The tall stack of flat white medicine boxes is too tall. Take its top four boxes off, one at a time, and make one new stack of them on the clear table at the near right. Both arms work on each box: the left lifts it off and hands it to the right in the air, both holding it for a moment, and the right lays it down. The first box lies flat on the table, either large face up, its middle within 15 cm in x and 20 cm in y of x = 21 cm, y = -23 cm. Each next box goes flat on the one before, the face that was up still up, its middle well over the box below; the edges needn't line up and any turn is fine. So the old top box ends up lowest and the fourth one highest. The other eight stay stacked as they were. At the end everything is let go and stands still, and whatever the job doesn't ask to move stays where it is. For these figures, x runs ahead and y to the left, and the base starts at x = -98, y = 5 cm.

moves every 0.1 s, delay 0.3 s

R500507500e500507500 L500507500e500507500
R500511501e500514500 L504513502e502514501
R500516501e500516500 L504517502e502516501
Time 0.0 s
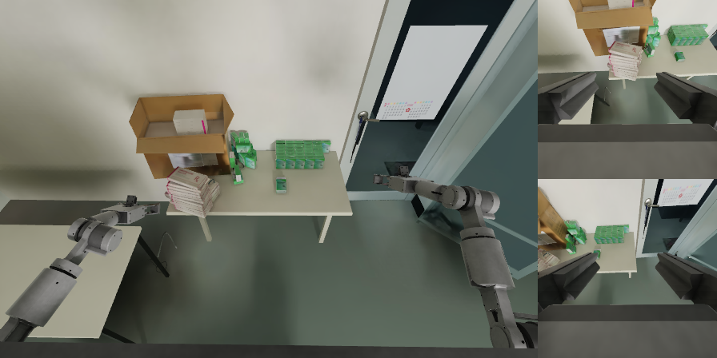C548 R613680416500564577600504497076e616641274 L385703402503569573600502495075e377643262 E500548

R500515501e501516500 L504516502e502516501
R500515501e501517501 L504517502e502518501
R500515501e500518501 L505517502e502518501
R501515501e500518501 L505516502e502518501
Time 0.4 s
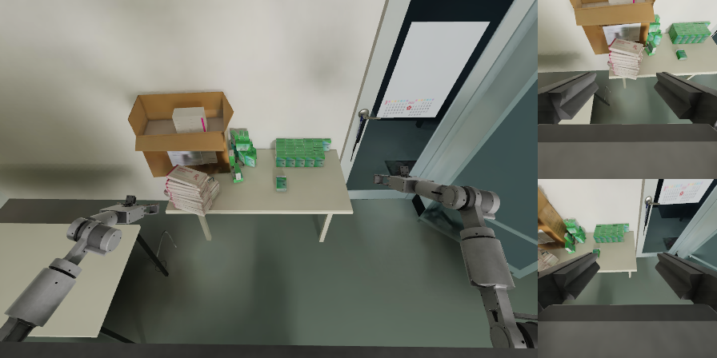C548 R611686415498564577600504499076e617646273 L383709397501569573600502496075e378648258 E500548

R500515502e500517501 L504516502e502518501
R500515501e500517501 L504517502e502517501
R500514501e500517500 L504517502e502518501
R500515501e501518501 L504517502e502518501
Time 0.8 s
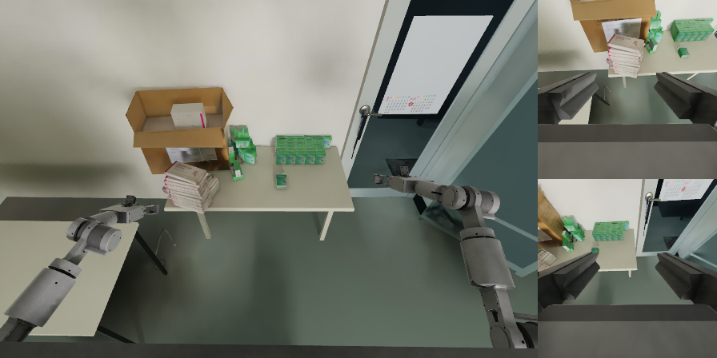C549 R608683420498564577600504499076e615642278 L380705401501569573600502497075e376644261 E500548

R501515502e501517501 L505517502e502518501
R501515502e500517501 L504516503e501518502
R500515501e500517500 L504516502e501518502
R499515501e500518500 L504517502e502518501
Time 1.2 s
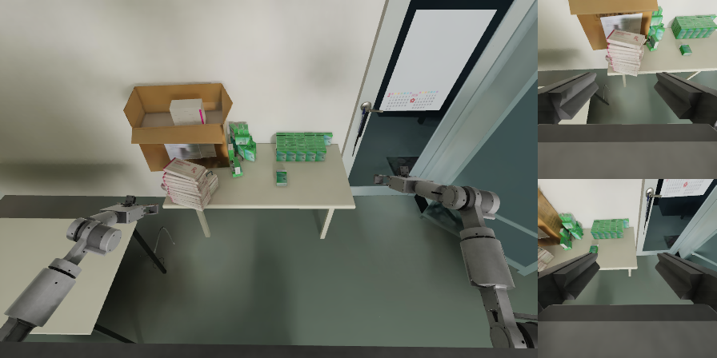C549 R608683413499564577600504498076e613642272 L380705397502569573600502496075e374644257 E500548

R500515501e500517500 L505517502e502518501
R500515501e501517500 L505517503e502518501
R500515501e501517500 L504516503e502518502
R500515501e500517501 L504516502e502518501
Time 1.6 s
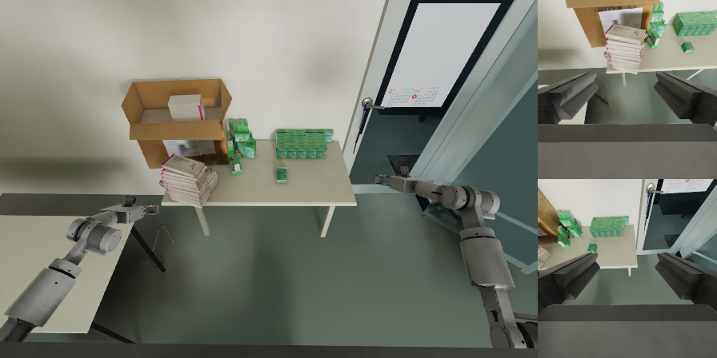C548 R616683411498564577600504499076e621642270 L387706393501569572600502497075e383644254 E500548

R500515502e500517501 L505517502e502518501
R501515501e500517501 L505517502e502518501
R500514501e500518500 L504516502e502518501
R500515502e500517501 L504517502e502518501
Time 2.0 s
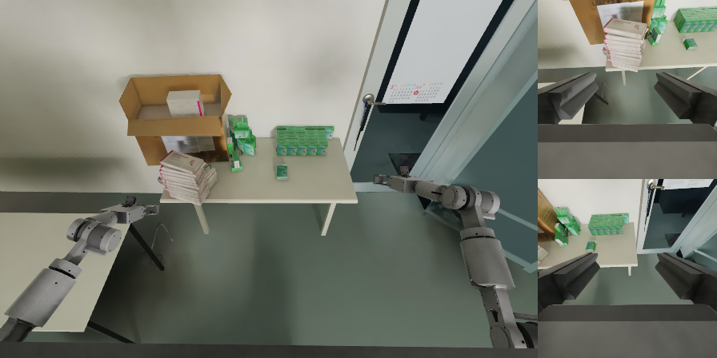C548 R609682416499564577600504498076e614641274 L381705399502569572600502496075e375643260 E500548

R500515502e501517501 L504517502e502518501
R500515501e501517500 L504516503e502518501
R500515501e500518500 L505516503e502518502
R500515501e500518500 L505516502e501518501
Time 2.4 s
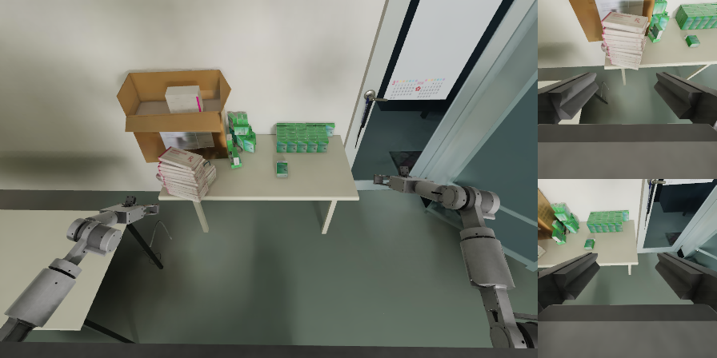C548 R611677415499564577600504498076e615636273 L382700397502569572600502496075e377638258 E500548

R500515501e500517500 L504517502e502518501
R500515501e500517500 L504517502e502518501
R501515501e500517500 L504516502e502518501
R501516501e501517500 L504517502e502518501
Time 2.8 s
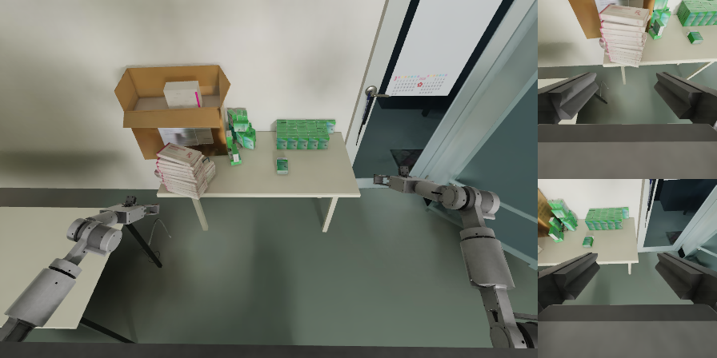C548 R612680416499564577600504498076e616639274 L383702399502569573600502496075e377641260 E500548

R500516501e500517500 L505517502e502518501
R499516501e500518500 L505516502e502518501
R499517500e500518500 L504516502e501518502
R500517500e500518500 L504517503e501518502
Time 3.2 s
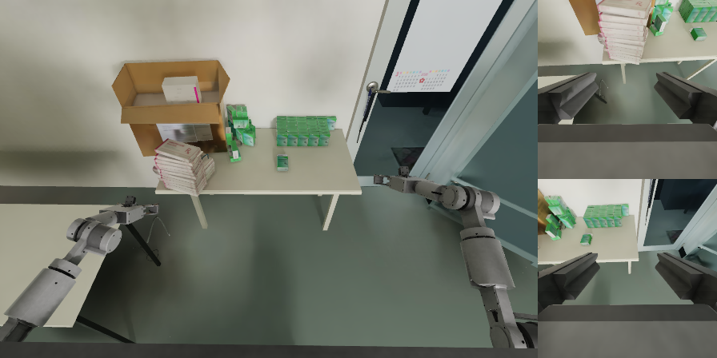C548 R613685413499564577600504498076e617643271 L384707396502569572600502496075e378646257 E500548

R500516501e500517500 L504517503e502518502
R500516501e500517500 L504516502e502518501
R500517500e500517500 L505516502e502518501
R500517500e500518500 L505517502e502518501
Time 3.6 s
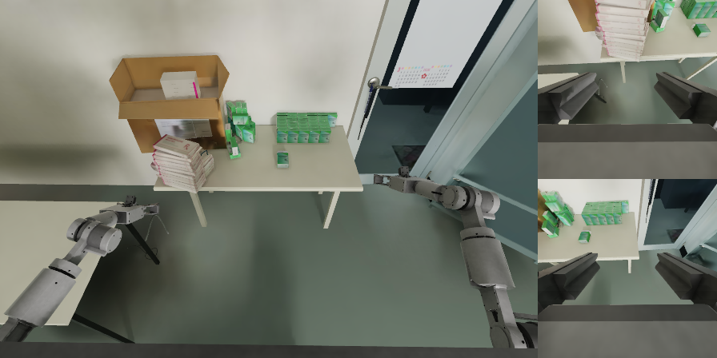C548 R609682416499564577600504498076e613641275 L380705400502569572600502496075e374643261 E500548

R500516501e500517500 L504517502e502518501
R500517501e500517500 L504517502e502518501
R500517500e501517500 L505517502e502518501
R500516500e501518500 L505517502e502518501
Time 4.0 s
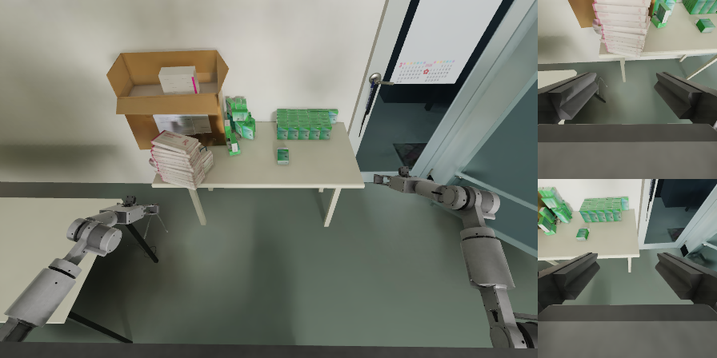C548 R614682416497564577600504500076e621641274 L386705395500569573600502498075e383643255 E500548

R500516501e500518500 L504516502e502518501
R500517501e500517500 L504516502e502518501
R500517500e500517500 L505517503e502517502
R500516500e500517500 L505517503e502518502
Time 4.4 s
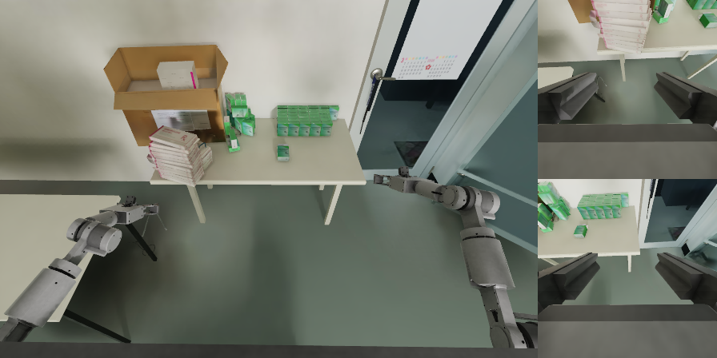C548 R609681417498564577600504499076e615640275 L380704398501569573600502497075e376642259 E500548

R500516501e500518500 L504516502e502518501
R500517501e500518500 L504516502e502518501
R500517500e500518500 L504517502e502518501
R499517500e500518500 L504517502e502518501
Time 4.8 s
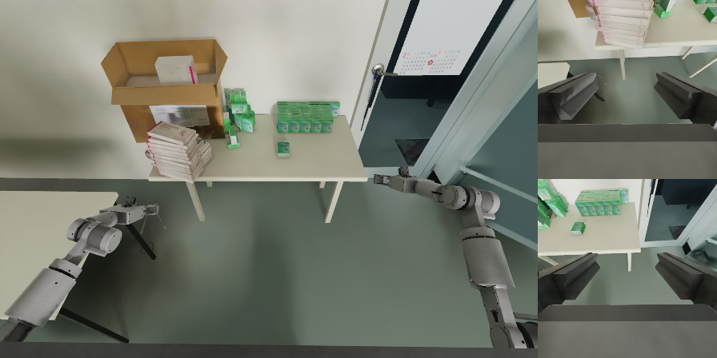C547 R610681418498564577600504499076e615640277 L381704400501569573600502496075e377642261 E500548

R499516501e500517500 L505517502e502517501
R500516501e500517500 L505517502e501517501
R500517500e500518500 L504516502e502518501
R500517500e500518500 L504516503e502518501
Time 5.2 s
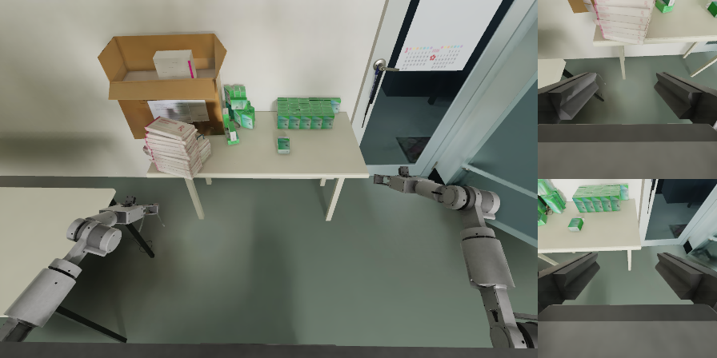C548 R614679416499564577600504499076e620638274 L386702398501569573600502496075e381640259 E500548

R500510501e500511500 L504511502e502512501
R500505501e500505500 L504504502e502506501
R500502500e500503500 L505502502e502504501
R500501500e500504500 L505502503e501504502
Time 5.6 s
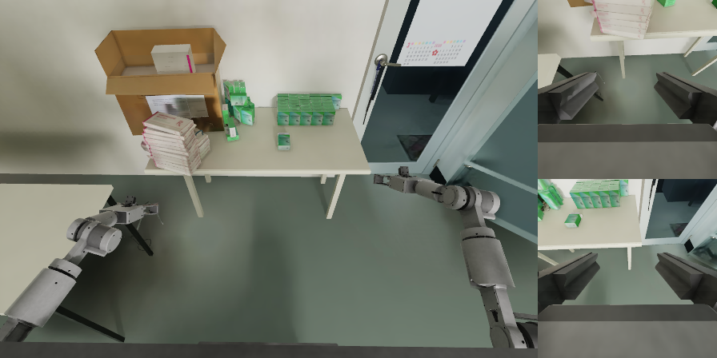C548 R613681414499564577600504498076e618639272 L384704397502569572600502496075e379641258 E500548

R499501501e500505501 L504502502e501505502
R500502500e501506501 L504501502e501507501
R500503500e501505500 L504502502e502505501
R500502501e500504500 L505502502e502504501
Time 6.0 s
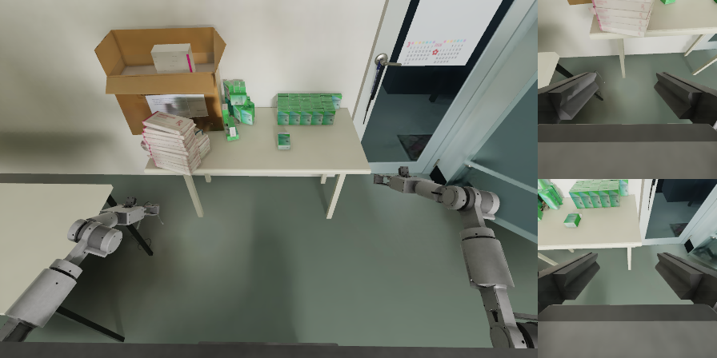C548 R613681414499564577600504498076e618639272 L384703397502569573600502496075e379641258 E500548

R500502501e500505501 L505502502e502505501
R500502500e500506500 L504502503e501506502
R500503500e500504500 L504503503e502504502
Re500503500 L504501502e502503501
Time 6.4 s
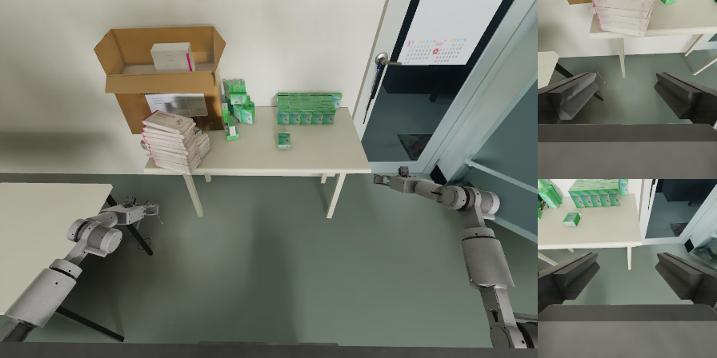C548 R612682413499564577600504498076e616641271 L383705396502569573600502496075e377643257 E500548

R500501501e500504501 L505501502e502504501
R500502501e501505501 L504502502e501505501
R500502500e501506501 L504502502e501506501
Re500504500 L504502502e502504501
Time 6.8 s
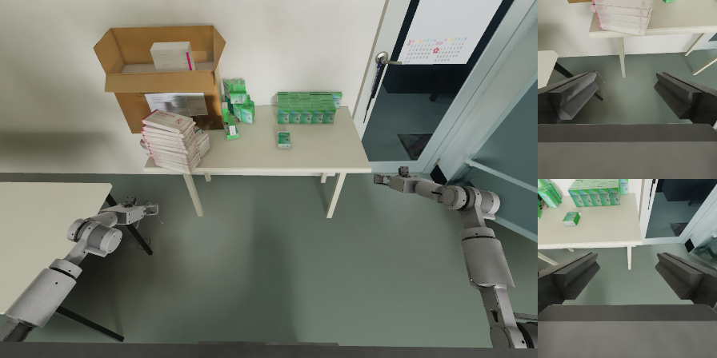C548 R612682413499564577600504498076e616641271 L382705396502569572600502496075e377643257 E500548

Re500501500 L505500502e502502501
Re500501501 L505499502e502502502
Re500501501 L504499502e502502502
Re500501501 L504500503e502502502
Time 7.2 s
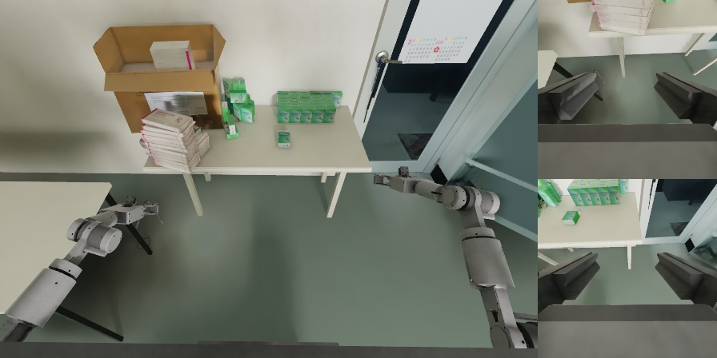C549 R611680416498564577600504499076e617639274 L383703397501569573600502497075e378641258 E500548

L503500502
L502500501
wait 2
R496498495499499504500 L511495495499498497495
R493496489499499508500 L521490491499496493495
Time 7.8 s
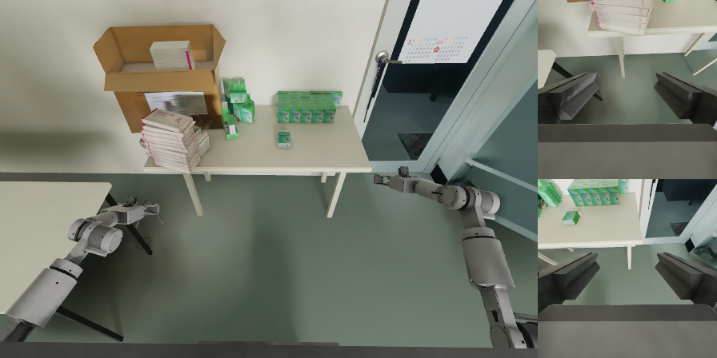C549 R611680416498564577600504499076e617639273 L383703398501569573600502496075e380642258 E500548

R490494481499498512500 L534485485498493489488
R487493475498498516500 L544481479497491486492e521502488
R486492473497498517494 L548479478497492484487e517500488
R485492474497497517494 L546480478497492485493
R486491474498497517494 L548479478496491485488
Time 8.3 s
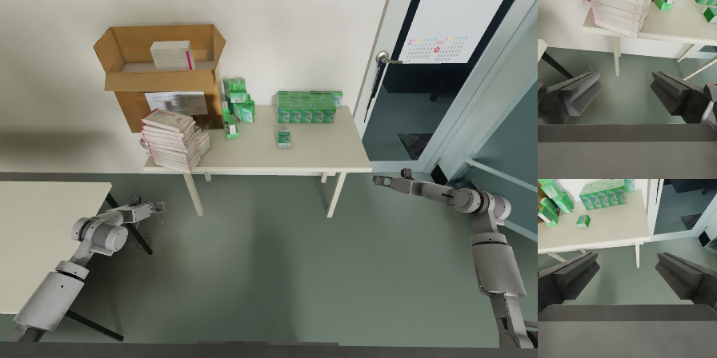C549 R607677408485564575598522501076e621640269 L399696392506570571599485507062e388642254 E500548

R486491473498498517500 L548479478496491485493e520498490
R486492473497498517500 L548479479497491484487e514498489
R486491474497497517500 L546479478497492486492
R485491474498497518500 L547479478497491485488
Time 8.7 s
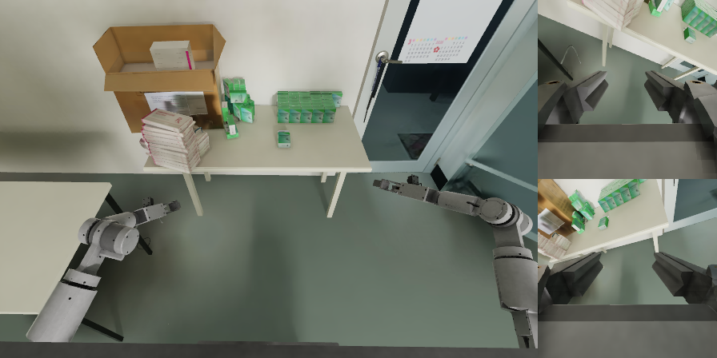C549 R600672396464559572587549503069e625640260 L421685381514571569589460523045e401641248 E500548

R486491474498498518500 L547478478497491485493e497499493
R486491473497498517495 L546479477497492486488e492500496
R485491473497497517495 L545480478497492486492
R485491474497497517494 L546479479497492485487
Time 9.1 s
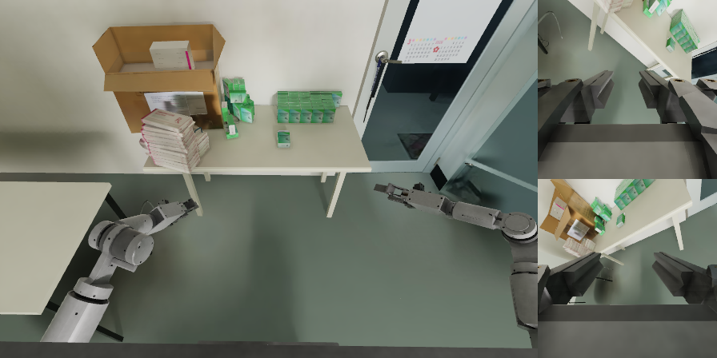C549 R594668386448551569573568505069e626640253 L440676373520571568575444536031e406640245 E500548

R486490474498498517500 L547478478497492485493e498500502
R486490474498498518500 L546479478497492486489e497501506
R485491474497498518500 L546479479497492486494
R486490474497498517500 L546478479497492486488
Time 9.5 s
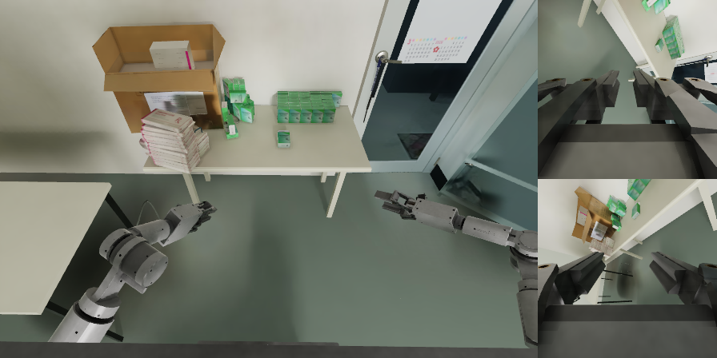C549 R587663373432536564550586505063e624639246 L463666362528568568551430549014e406640244 E500548

R486490473498497517500 L547478479497491485493e503500512
R486490474498497517495 L526488488499496492500e493503516
R486490474497498518495 L504498498
R486490474498498518494
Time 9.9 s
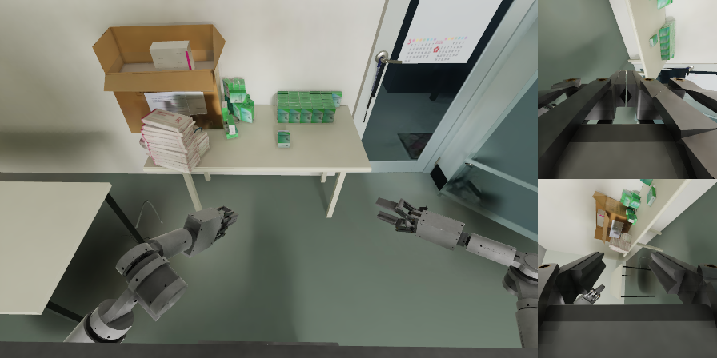C549 R581659362422519560526597503062e619639240 L481657353534565568528424558000e406640246 E500548

R486491474498498517500 Le487503520
R492495485498499509500 Le487503520
R498499496
hold
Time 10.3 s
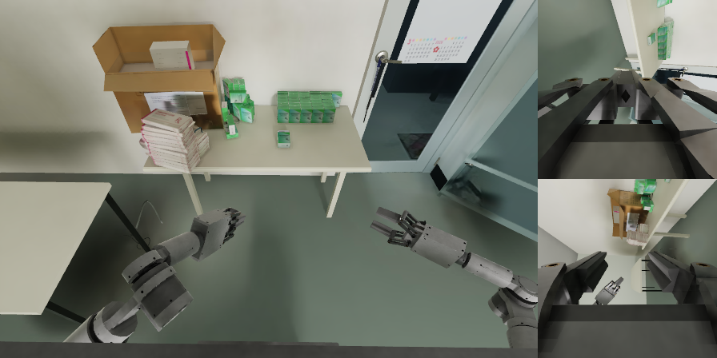C549 R575655352418502558502600500056e615639236 L482657353534564569528423558000e404640249 E500548

hold
B505502501
B509504501
B514506501
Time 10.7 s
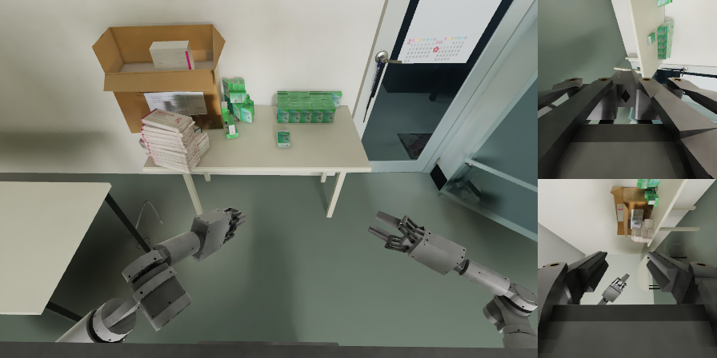C549 R574655351418501557500600499056e614639235 L482657353534564569529423557000e402640253 E500548

B517508501
B518509502
B518509501
B518509501
